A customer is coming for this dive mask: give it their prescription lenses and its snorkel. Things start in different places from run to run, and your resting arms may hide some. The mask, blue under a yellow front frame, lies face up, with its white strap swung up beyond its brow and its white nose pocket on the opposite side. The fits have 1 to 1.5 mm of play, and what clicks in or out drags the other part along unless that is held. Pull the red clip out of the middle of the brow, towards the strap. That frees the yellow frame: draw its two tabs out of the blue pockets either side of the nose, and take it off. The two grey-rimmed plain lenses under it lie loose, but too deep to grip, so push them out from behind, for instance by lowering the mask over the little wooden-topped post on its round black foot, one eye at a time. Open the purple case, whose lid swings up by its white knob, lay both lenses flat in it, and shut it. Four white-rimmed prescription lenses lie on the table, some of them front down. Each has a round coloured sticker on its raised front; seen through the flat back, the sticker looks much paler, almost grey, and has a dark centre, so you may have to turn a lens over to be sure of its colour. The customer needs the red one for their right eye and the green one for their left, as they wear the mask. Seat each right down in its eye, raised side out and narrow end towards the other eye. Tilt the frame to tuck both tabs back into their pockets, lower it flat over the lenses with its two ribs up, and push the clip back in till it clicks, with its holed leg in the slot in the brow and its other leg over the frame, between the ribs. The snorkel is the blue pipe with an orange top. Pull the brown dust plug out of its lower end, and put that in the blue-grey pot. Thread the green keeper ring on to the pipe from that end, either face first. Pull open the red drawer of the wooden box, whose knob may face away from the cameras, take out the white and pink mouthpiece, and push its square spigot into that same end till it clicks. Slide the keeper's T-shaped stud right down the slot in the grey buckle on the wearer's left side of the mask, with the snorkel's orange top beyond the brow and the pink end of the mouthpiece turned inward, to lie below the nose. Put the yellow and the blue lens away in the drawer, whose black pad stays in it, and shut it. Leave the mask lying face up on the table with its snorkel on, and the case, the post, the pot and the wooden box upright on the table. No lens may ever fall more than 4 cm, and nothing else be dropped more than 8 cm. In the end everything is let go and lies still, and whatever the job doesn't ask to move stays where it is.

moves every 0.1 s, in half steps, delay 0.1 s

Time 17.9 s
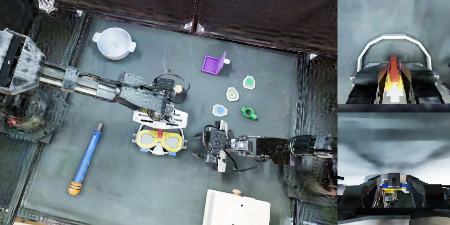C575 R527677272420559510487500401046 L500675286501600500401501513009

R494494499
R494494499
R496496501
R496496499
R496496499
hold
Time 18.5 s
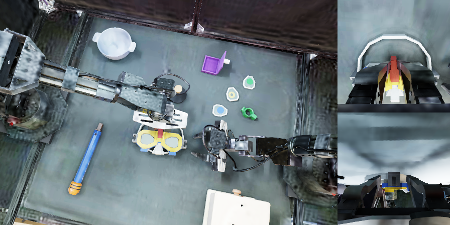C575 R526677273420559510487500401046 L500675286501600500401501513009

hold
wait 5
R489502504
R474502505502498500500
R467508506
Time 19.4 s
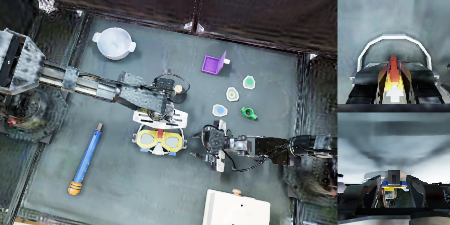C575 R524676273419557510488500401046 L500675286501600500401501513009

R466514504
R478514502
R492512500
R500510500
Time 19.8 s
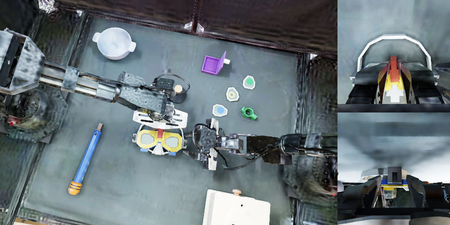C575 R519676274419557510488501401046 L500675286501600500401501513009

R502510500
R502510500
R502512500
R502508500
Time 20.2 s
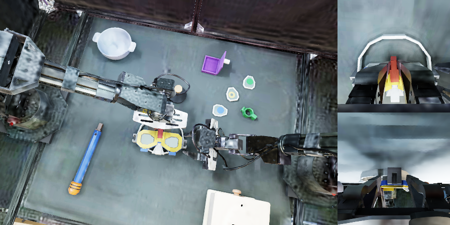C575 R519677274419558510488501401046 L500675286501600500401501513009

hold
hold
hold
hold
R500500500500498500460
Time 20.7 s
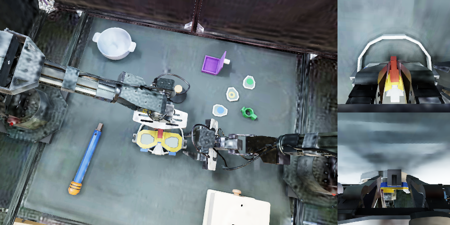C575 R519677274419558510488501401046 L500675286501600500401501513009

R500500500500498500460
R500500502498500500468
R500500502498502500475
R500500500498500500475
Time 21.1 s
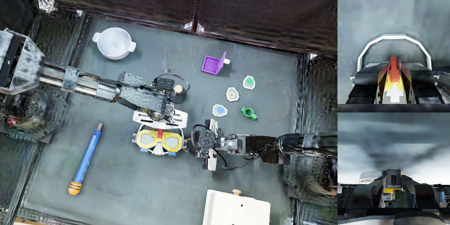C575 R519678273419558509490501401026 L500675286501600500401501513009

R500500500500500500475
hold
L501498514
L503500526
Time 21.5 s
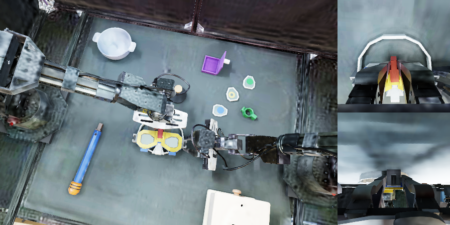C575 R519678273419558509490501401026 L500675286501600500401501513009

L505500538
L507498549
L505498560
L506500564500494500492
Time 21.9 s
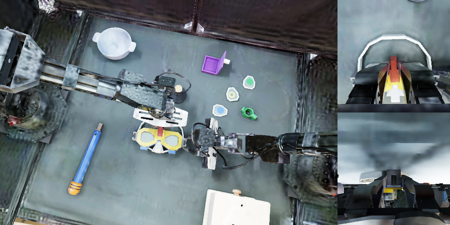C575 R519677275419558511487500401026 L500674288501600499401502516009

R500502490 L507500556502492500492
R501502485 L505498550502492500492
R501502482500494500490 L505500546502492502492
R501502482500494500490 L504500544502492502492
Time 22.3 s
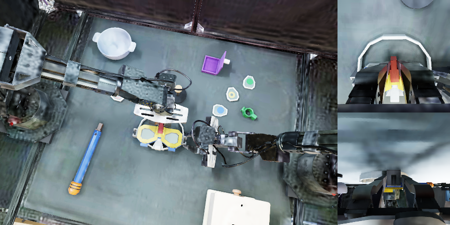C575 R519677276419558512486500401026 L500674290501600499401502516009

R501502482502492500490 L504498544504492499492
R501504482502492500490 L504498542504492499492
R501502482502494500490 L504498544504492499492
R501504482502494498490 L504498544504492499492
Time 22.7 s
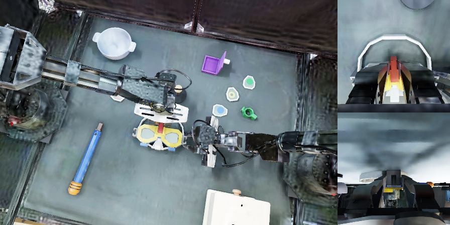C575 R519677276419558512486500401026 L500674291501600499401501516009

R501502482502494498490 L503500538502492500492
R502500491 L504498522
R503500507 L504498501
R504500511 L505496495
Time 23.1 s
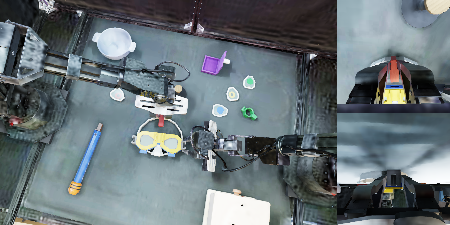C575 R519677272419558508490501400026 L500675297501600500401500512009

R504500511 L503498495
R504500509 L503498495
R503500507 L501498496
R503500507 L502498498
R501500508 L502498498
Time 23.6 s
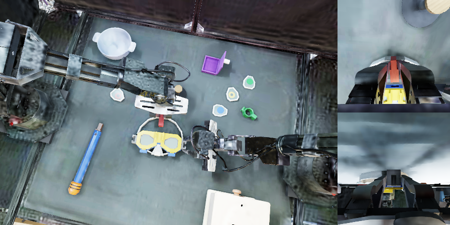C575 R519677273419558509490501401026 L500675296501600500401501512009

R501498506 L504496499
hold
hold
hold
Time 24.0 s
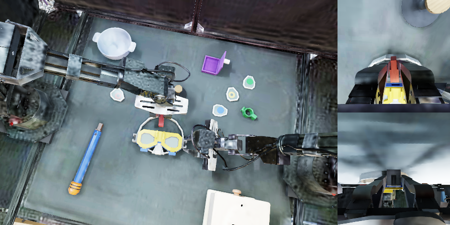C575 R519677273419558509489501401026 L500675296501600500401501512009

hold
L500476498
L496456499
L465440500
L437434502
L407466501
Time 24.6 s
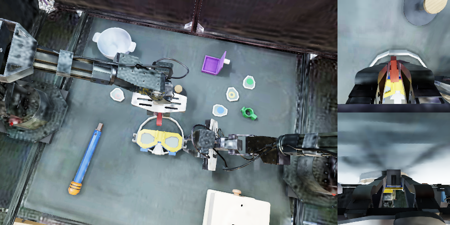C575 R519677273419558509489501401026 L498668296501600500401501512009

L394498502
L405528502
L417544502
L435556500
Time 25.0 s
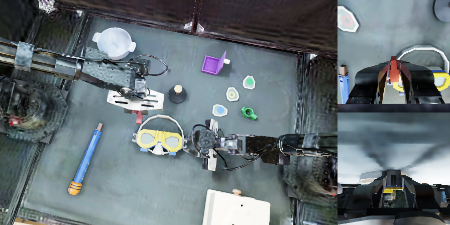C575 R519677273419558509489501401026 L482667297502600500401502512009

L449558500
L465554500
L476552501
L484546501
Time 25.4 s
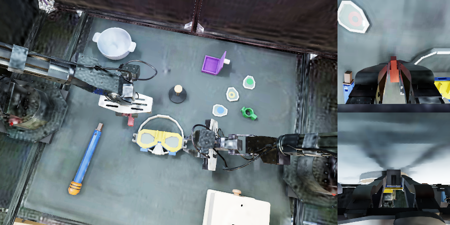C575 R519677273419558509489501401026 L476675297503600500401503512009

L486540501
L486528501
L488518500
L486514501
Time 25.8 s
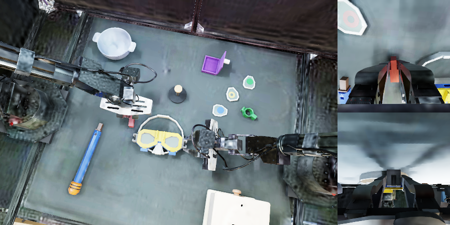C575 R519677273419558509489501401026 L475679297503600500401503512009

L486514501
L486512501
L486512501
L488510500501500504518
L494506499500500502518
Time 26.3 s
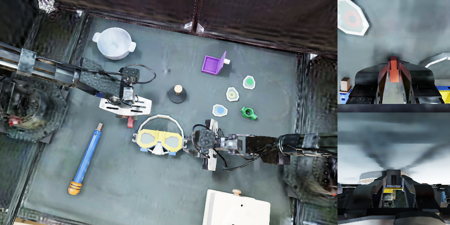C575 R519677273419558509489501401026 L474680297502600500401502512011

L496504499500500502514
L498502500
hold
hold
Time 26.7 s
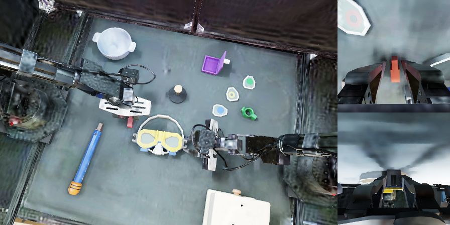C575 R519677273419558509489501401026 L474681297501600500401501512025

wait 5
L500476500
L502454500
L526420485495500497500
L550400472489500496500
L582404450481500496517
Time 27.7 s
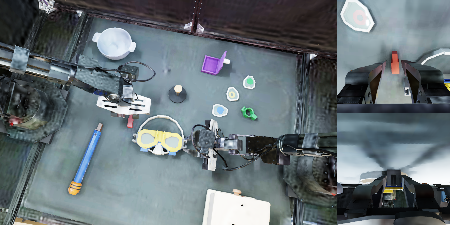C575 R519677273419558509489501401026 L476671295500600498401500511025

L603418433475502495517
L609448428473502495509
L605470429475502497500
L583500445479502498500
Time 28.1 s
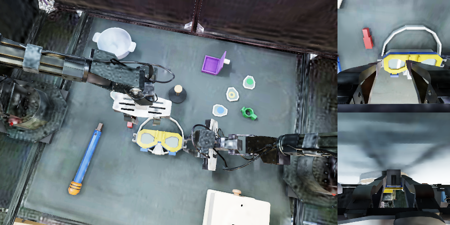C575 R519677273419558509489501401026 L493662284501599483401502511041

L563522457483502497500
L538530476489502496500
L522528488495500495500
L515514495497500494500
